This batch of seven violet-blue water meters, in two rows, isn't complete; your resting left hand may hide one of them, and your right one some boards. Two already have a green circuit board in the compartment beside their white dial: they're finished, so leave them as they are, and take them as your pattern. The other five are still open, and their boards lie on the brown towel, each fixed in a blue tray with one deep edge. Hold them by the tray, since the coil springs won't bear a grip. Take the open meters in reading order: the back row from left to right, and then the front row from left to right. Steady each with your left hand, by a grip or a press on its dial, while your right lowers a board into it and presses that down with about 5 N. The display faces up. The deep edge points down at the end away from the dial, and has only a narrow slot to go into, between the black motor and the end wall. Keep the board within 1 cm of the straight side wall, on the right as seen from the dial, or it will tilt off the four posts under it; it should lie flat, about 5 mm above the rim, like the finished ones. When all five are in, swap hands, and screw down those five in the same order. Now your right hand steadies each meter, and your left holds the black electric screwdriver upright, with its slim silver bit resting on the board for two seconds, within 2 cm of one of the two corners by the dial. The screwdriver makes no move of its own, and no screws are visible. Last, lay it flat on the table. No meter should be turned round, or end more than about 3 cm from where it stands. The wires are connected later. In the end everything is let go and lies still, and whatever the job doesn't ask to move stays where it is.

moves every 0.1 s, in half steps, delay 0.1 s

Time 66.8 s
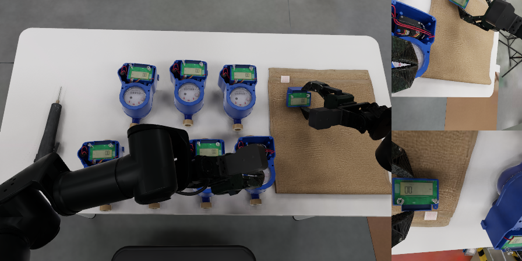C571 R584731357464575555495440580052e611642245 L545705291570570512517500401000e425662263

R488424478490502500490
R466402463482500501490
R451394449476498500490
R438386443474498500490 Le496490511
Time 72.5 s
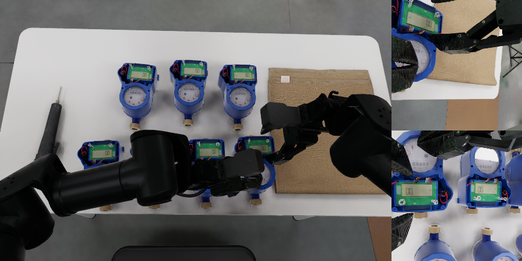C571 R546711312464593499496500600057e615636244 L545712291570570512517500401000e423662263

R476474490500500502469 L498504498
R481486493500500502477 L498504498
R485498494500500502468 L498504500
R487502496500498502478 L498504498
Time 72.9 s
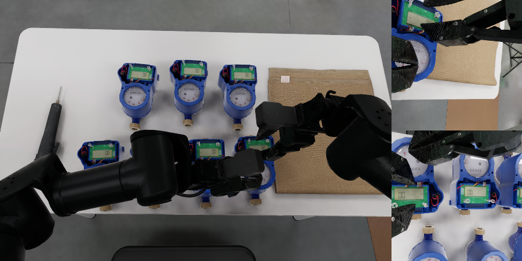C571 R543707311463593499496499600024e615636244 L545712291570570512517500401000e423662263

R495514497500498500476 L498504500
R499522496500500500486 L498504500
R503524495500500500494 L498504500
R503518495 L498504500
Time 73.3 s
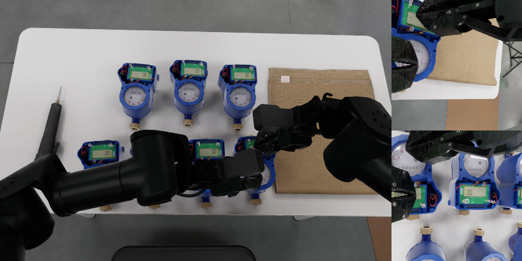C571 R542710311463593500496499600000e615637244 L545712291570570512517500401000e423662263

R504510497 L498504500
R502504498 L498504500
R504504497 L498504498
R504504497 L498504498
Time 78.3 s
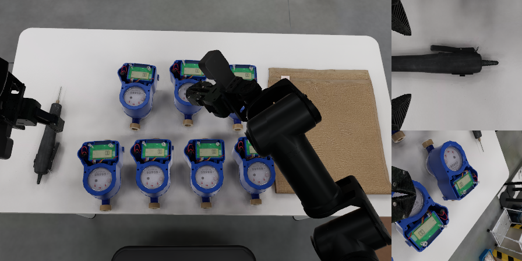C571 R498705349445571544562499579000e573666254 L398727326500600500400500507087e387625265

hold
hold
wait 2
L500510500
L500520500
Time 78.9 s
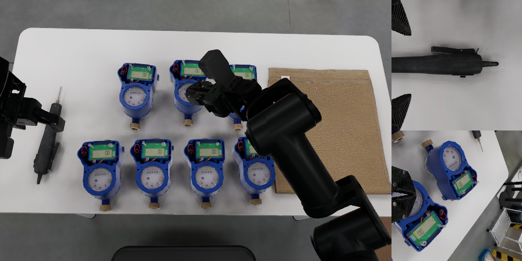C571 R498705349445571544562499579000e573666254 L398727326500600500400500507087e388626265

L500542500
L498558498
L499550496
L497536494
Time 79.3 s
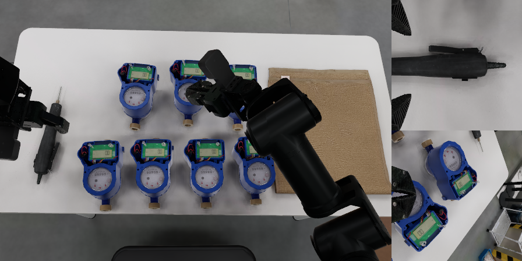C571 R498705349445571544562499579000e573666254 L399735327501600500400501508087e390628266

L495518497
L495508495
L496504499
L496504499
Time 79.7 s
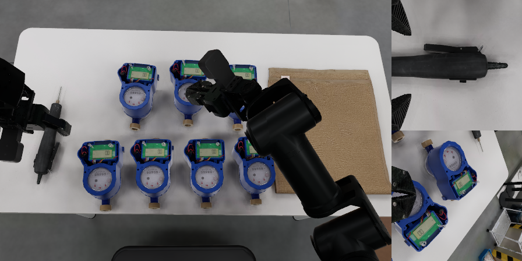C571 R498705349445571544562499579000e573666254 L399738327500600500400501507087e391629267

L496502499
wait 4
L500502500500498500460
L500500500500498500460
L502500500500498500460
L502498502500500500460
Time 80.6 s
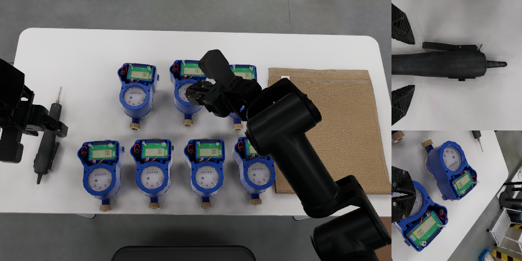C571 R498705349445571544562499579000e573666254 L398738326500600500400500506051e391630267

L502500502500500500460
L500500500500500500460
L500500500500500500466
L500500500500500500466
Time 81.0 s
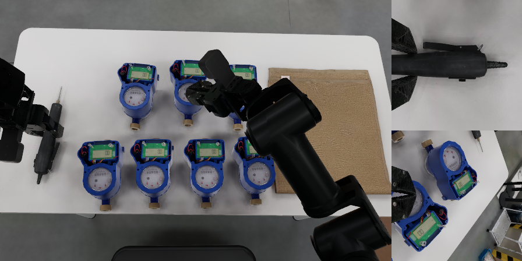C571 R498705349445571544562499579000e573666254 L398738326500600500400500507034e391630267

L500486500500500500466
L500472500
L507444507501494494490
L516424512500488488490
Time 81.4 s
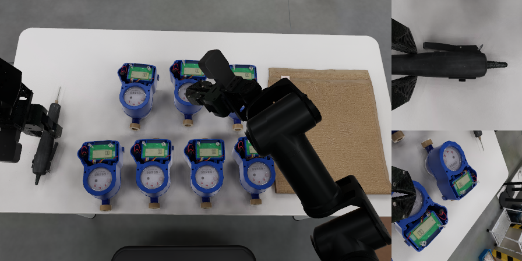C571 R498705349445571544562499579000e573666254 L399733325501600499400501505034e390628266

L532414521498474474490
L545416527496462464490
L548412533495454458490e502472510
L551408530495452456490e496478503
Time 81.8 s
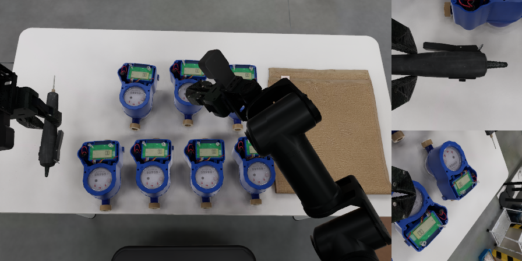C571 R498705349445571544562499579000e573666254 L407719329522598498404522485034e389624266

L543408527493450459490
L542414524491450457490
L546416523491452455490
L554416520491454455490
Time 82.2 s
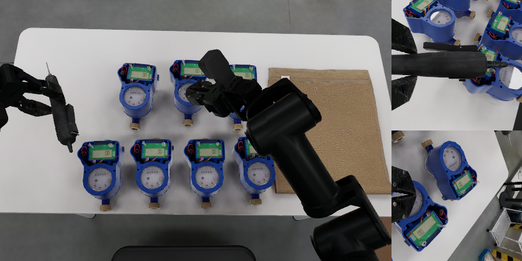C571 R498705349445571544562499579000e573666254 L418699335552585507427549451034e384622262

L559416517493454455490
L565416516492454453490
L572422517492456453490
L578428522492456453490
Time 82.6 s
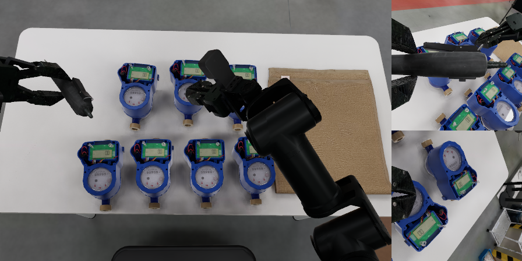C571 R498705349445571544562499579000e573666254 L431680341573562528474564427034e374619247

L585440525494456452490
L587448524494456452490
L593462525492456453490
L598472527492456453490
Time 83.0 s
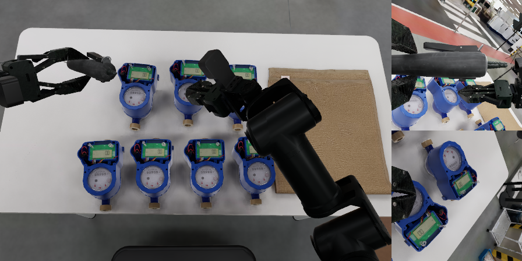C571 R498705349445571544562499579000e573666254 L444671348576540550518562424034e370619240

L607484525490456453490
L612492528490458453490
L616496528492458453490
L612498530492456453490e554580556
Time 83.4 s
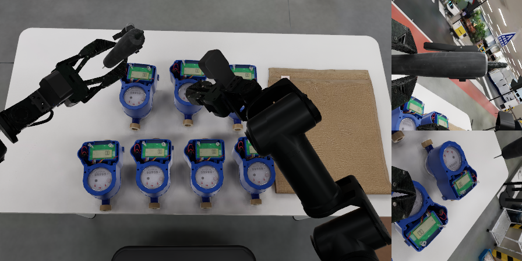C571 R498705349445571544562499579000e573666254 L466668358561517577567541438034e376627246

L614496530492458453490e573596561
L611488535494456450490
L597490533495460458490
L582492529496466464490
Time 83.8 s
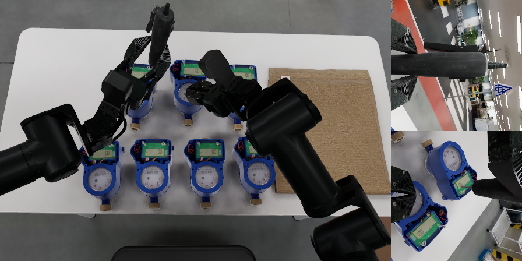C571 R498705349445571544562499579000e573666254 L484668364540507591590516459034e388641256

L553488524498476474490
L535490515499486482490
L510490511501492492490
L505490505
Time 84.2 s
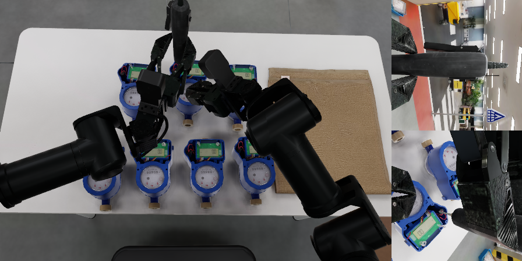C571 R498705349445571544562499579000e573666254 L494668368527504596596500473034e402651263

L499488504
L498488502
L500488502
L500488502
L500488502
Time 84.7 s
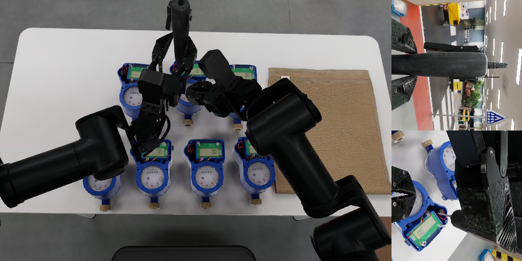C571 R498705349445571544562499579000e573666254 L494668368526504596597500474034e403651263

L502490502
L502494500
hold
hold
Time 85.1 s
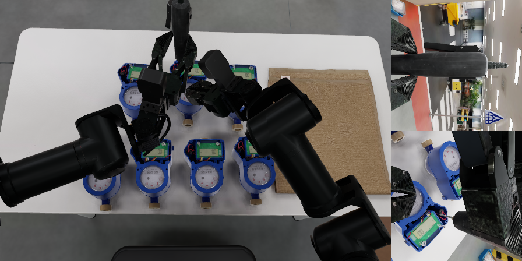C571 R498705349445571544562499579000e573666254 L494667368526503597597500474034e403651263

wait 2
R500510500
R500520502
R504538499 L502510500
R506550497 L504518497
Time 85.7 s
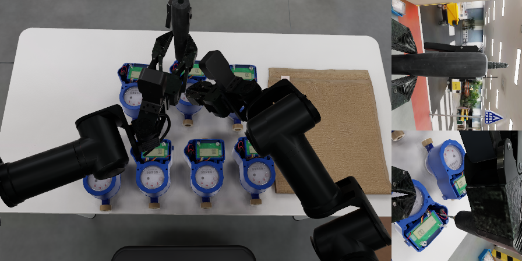C571 R498707349445571544562499579000e573666253 L494667368526503596597500474034e403651263

R507542493 L504534497
R509528492 L504542497
R508512497 L502536498
R506508499 L500526498
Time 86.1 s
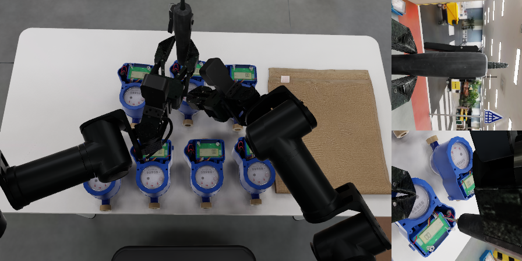C571 R498712349444570544562499579000e573668251 L495673367526503596597500474034e405653262

R506508499 L500512500
R506508497 L500512500
R506510497 L500512500
R506510497 L500512498
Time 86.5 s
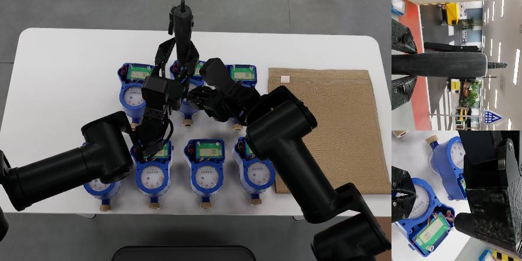C571 R498712349444570544562499579000e573668251 L495673368526502597597500474034e406654262

R506508497 L500512498
R506508497 L500512498
R506508497 L500510498
R506508497 L500510498
R506508497 L498510498
R506508497 L498510498
R506508497 L500508498
R506508497 L500508498
R506508497 L500508498
R506508497 L500508498
R506508497 L500508498
R506508497 L498508498
R506508497 L498508498
R506508497 L500508498
R506508497 L500508498
R506508497 L500508498
R506508497 L500508498
R506508497 L498508498
R506508497 L498508498
R506508497 L500508498
R506508497 L500508498
R506508497 L500508498
R506508497 L498508498
R506508497 L498508498
R506508497 L500508498
R506508497 L500508498
R506508497 L500508498
R504498497 L500496498
R502488500 L500484498
R514472500500502500500 L512468498500508500490
R522458498502504502500 L524452500504516499490
R551454500502508502500 L558452497506532497490
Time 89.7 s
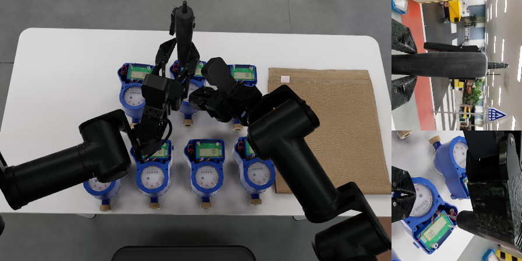C571 R502710348446572544563499577000e575667250 L498672367532506595595501468034e404652263

R573458498502512502500 L584454494505544495490
R601470498504516501500 L601466496505552495490
R613480496505518503500 L611468496505558495490
R605490495502516502500 L599468500506552497490
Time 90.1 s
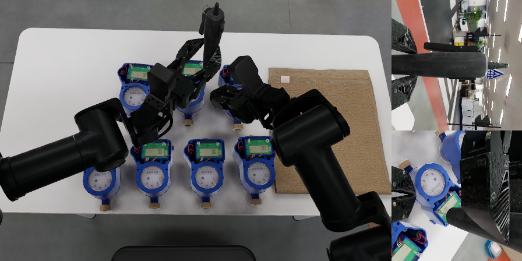C571 R517706347450572549570499572000e581667246 L516670363561505579579499439034e405650266

R587488498502514502500 L580468505506542497490e545500525
R555486499502508502500 L552468508506526497490e535504517
R535488500502506502500 L530468511505514495490
R511488502 L512470510505506495490
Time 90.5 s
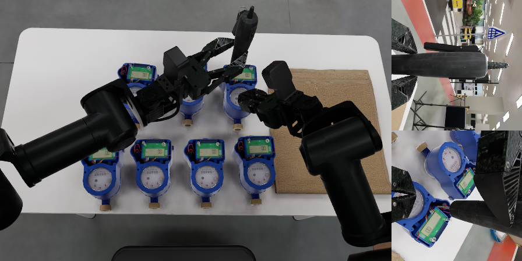C571 R534706345455572553576499565000e588667239 L531671362581506559559499419034e412649270

R501490504e508496499 L504464510505500495490
R497488505e509494503 L500464510505500495490
R497488507 L499466508505500495490
R495488505 L500466510505498495490
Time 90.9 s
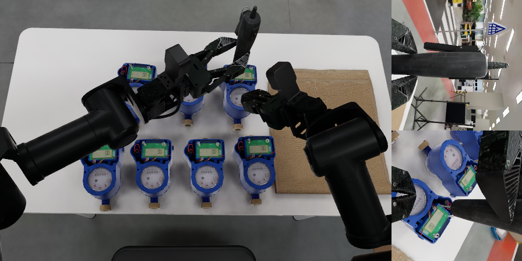C571 R535706345456572554577499564000e589667238 L532671362582506557557499418034e414649271

R493488505 L499466508505498495490
R494490503 L503474504
R494494503 L502486502
R496496501 L502492500
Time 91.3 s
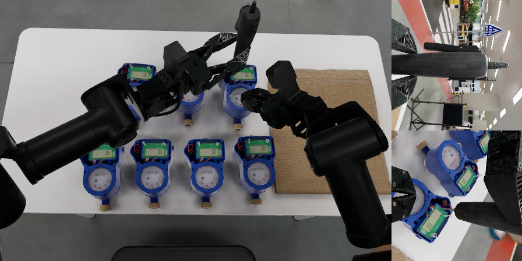C571 R534705346455571554576499565000e589667238 L532667363581503558558500419034e414649271

L500496500
hold
hold
hold
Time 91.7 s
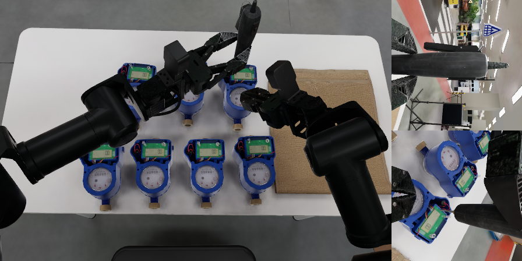C571 R534705346455571554576499565000e589667238 L532667363581503558558500419034e414649271

hold
R500510502
R502520502
R504540497 L500510500498500502490
R505554495 L500518500
R505546491 L500532500497500505490
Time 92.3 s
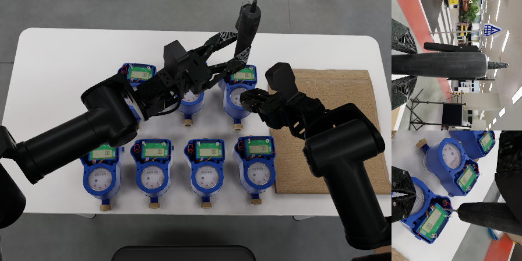C571 R535710347455570555576499565000e589667236 L532667363581503558558500419034e414649271

R504530489 L502542500497500505490
R503512495 L504538497
R504508497 L503528495
R504508497 L502516498
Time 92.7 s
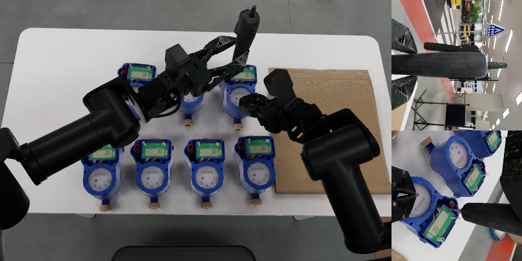C571 R535712346455570555576499565000e589668235 L532672363581505558558500419034e415650271

R504508497 L502510498
R504508497 L502508498
R504508497 L502508498
R503508495 L502508498
R503508495 L502508498
R503508495 L502508498
R503506495 L502508498
R503506495 L501506496
R503506495 L499506496
R503506495 L499506496
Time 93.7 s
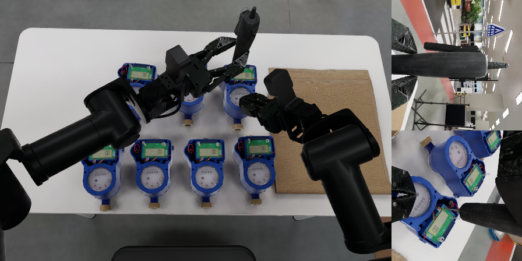C571 R535712346454570555576499565000e589668235 L532673364581505558558500419034e415650271

R503506495 L500506498
R504506497 L502506498
R504506497 L500506498
R503506495 L500506498
R503506495 L500506498
R504506497 L500504498
R504506497 L500504498
R503506495 L500504498
R503506495 L502504500
R504506497 L502504500
R504506497 L500504500
R503506495
R503506495
R504506497
R504506497
R503506495
R503506495
R504506497
R504506497
R503506495
R502494498 L500490500
R502482500 L500478500
R489468492500496500500 L484464490
R476456488502492502500 L471448482
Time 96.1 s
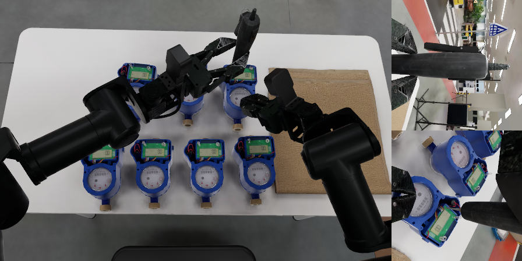C571 R535712345455572554576499565000e589668236 L532673362581507558558500418034e413649270

R447450472502486502500 L438448468
R422448458502482502500 L414448457505496495490
R391460443502476502500 L394460446505494495490
R376474433502472502500 L390462435507496495490
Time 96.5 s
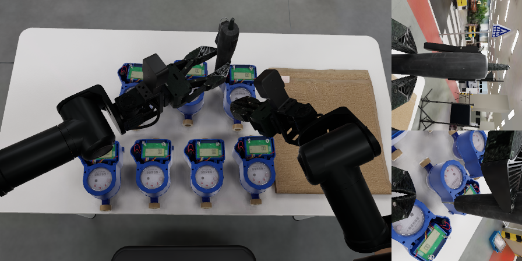C571 R525705338451572549570500571000e589667237 L518671354580509559559499419034e399646263

R371486428502470502500 L388464433507496495490e407476412
R373488427502472502500 L386468433505496495490e414468407
R373490427502472502500 L386462435505494493490
R370490426502472502500 L385462438507494495490
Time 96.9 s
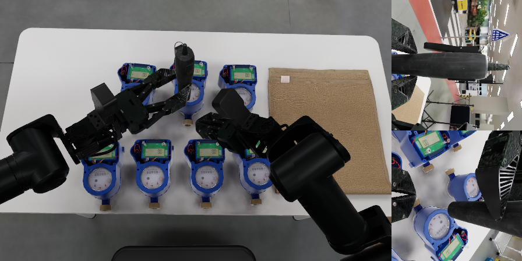C571 R501703323442572539556500583000e584669239 L495671339579509561561499421034e381640246

R373490427502472502500 L388466433508496497490
R370490426502472502500 L388472433506496497490
R375490427502472502500 L388474433506496497490
R374492425500472502500 L388474435506496497490
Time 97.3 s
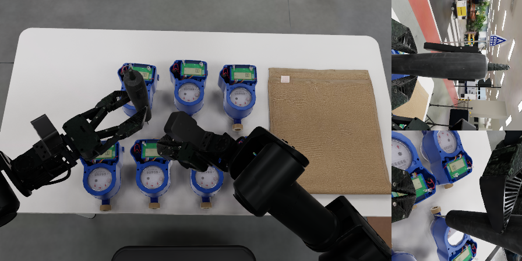C571 R476703308436572528539499592000e574671244 L471669324577508563563499422034e369626229

R377494427500474502500 L388476433506496497490
R374492425502472502500 L388478433506496497490
R390500435502476502500e447488535 L398482446504496499490
R406506446502478502500e456486531 L410484456504494499490
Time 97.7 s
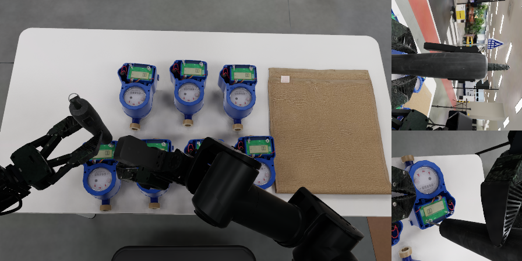C571 R453704293432571516522500598000e562671249 L449668309576507564565499424034e365611218

R440510469502486500500 L441480473506496499490
R460506476500490502500 L463482486
R480500491 L486476500506500499490
R491494497 L493476507506498499490
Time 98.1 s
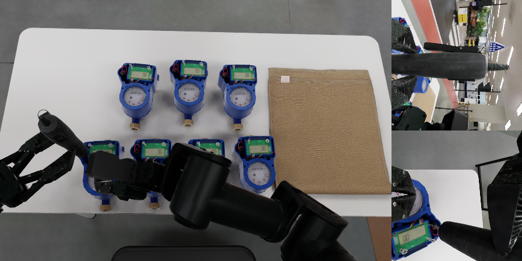C571 R442706287431572510513500599000e557670252 L438669303575508566566498425034e365605214

R494490501 L500476510508500497490
R494490499 L503474508508500497490
R494490499 L502476510508500497490
R494490499 L501474508508500497490
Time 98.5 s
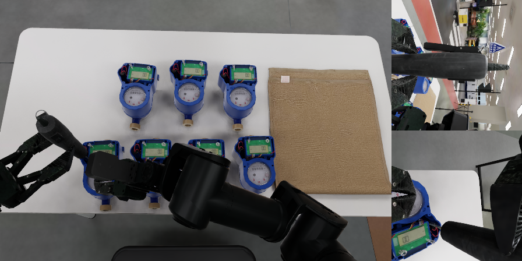C571 R442707287431572509513500599000e557670252 L437669303575508566566498425034e365605214

R494492501 L501480508506500499490
R496494501 L501488506
L502492502
hold
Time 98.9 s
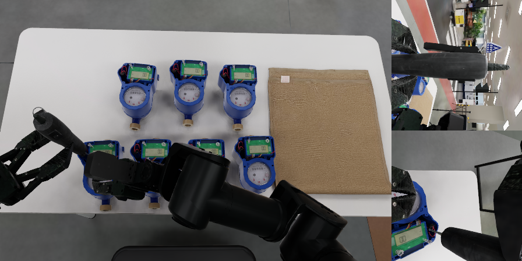C571 R441706287430571509513499599000e556670252 L438666304575506566566500425034e365605214

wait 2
R500508500
R502518500
R508536501 L502510502
R512548500 L504520501496500503490
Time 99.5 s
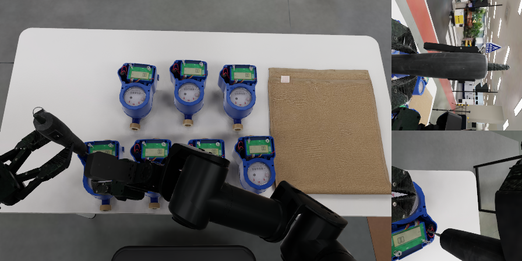C571 R441708287429570509512499599000e557670252 L438666304575506566566500425034e365605214

R512540498 L504534499495500505490
R512526496e517496505 L504540499495500505490
R508512501e512492510 L504534499
R507508507 L500526498
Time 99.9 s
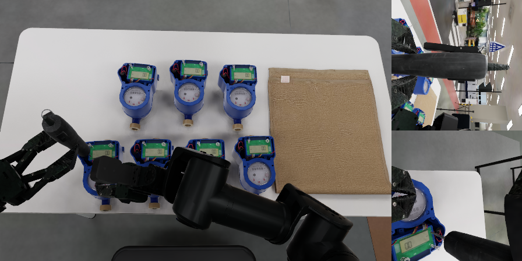C571 R442712287430570509512500599000e560670251 L439672304575509566566500425034e365607215

R504506501 L498516498
R504506499 L498510498
R504506499 L498508498
R504506499 L498508498
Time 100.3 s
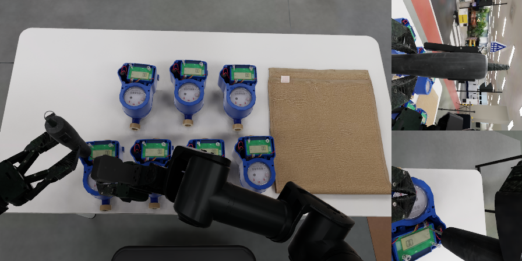C571 R442712287429570509513499599000e560670252 L439673304575509566566500425034e365608215

R504506499 L498508498
R504506499 L498508498
R504506499 L498506498
R504506499 L498506498
R504506499 L498506498
R504506499 L498506498
R504504499 L498506498
R504504499 L500506498
R504506499 L500506498
R502504500 L500506498
R502504500 L500504498
R502504500 L500504498
R502504500 L500504498
R502504500 L500504498
R502504500 L500504498
R502504500 L500504498
R502504500 L500504498
R502504500 L500504498
R502504500 L500504498
R502504500 L500504498
R502504500 L500504498
R502504500 L500504498
R502504500 L500504498
R502504500 L500504498
R502504500 L500504498
R502504500 L500504498
R502504500 L500504498
R500496500 L500494498
R498486500 L500484498
R508472501 L512472500500502500490
R517458503 L527460504502506500490
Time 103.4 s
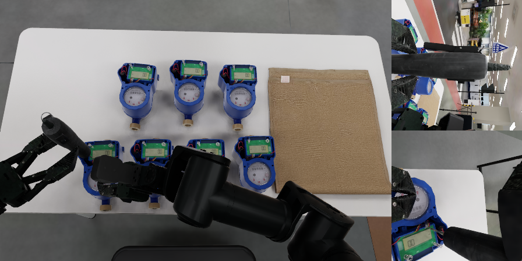C571 R443712286431572509513500599000e561669252 L438673304574511566567499425034e365607215

R540454508503502504500 L559460505506512497490
R562460510 L581460509507516495490
R587476510503504504500e588486490 L609464509507522495490
R601482512503506504500 L621462511507526495490
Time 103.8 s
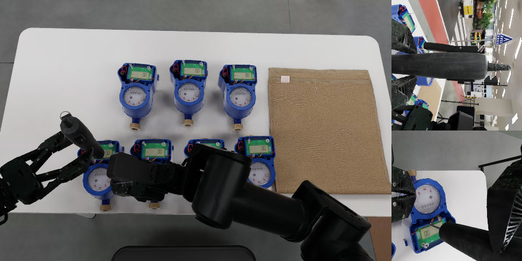C571 R456707286431572510514500599000e571668251 L452672303580514558559498419034e365609216

R593486513502506502500 L613460510507524495490
R575484510 L595460509509520494490
R544484507 L564464508507512495490
R528488508 L543464505507508495490
